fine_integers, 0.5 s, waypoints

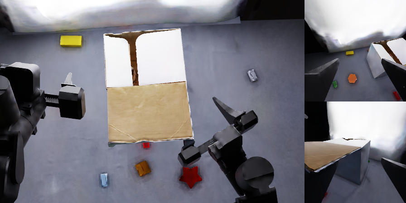R 470 -103 162, 89 45 -6, 45 -89 0, 86. L 535 206 266, 82 -16 -55, -20 -98 0, 85. Camera 279 13 893, 29 -2 -96, -6 -100 0
47022,-10275,16239,-20308,-4843,-19047,8600,53488,20601,26600,26708,-2682,14455,8535

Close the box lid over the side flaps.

48712,-9949,18946,-20924,-5003,-18485,8600,53493,20614,26513,26716,-2695,14463,8600
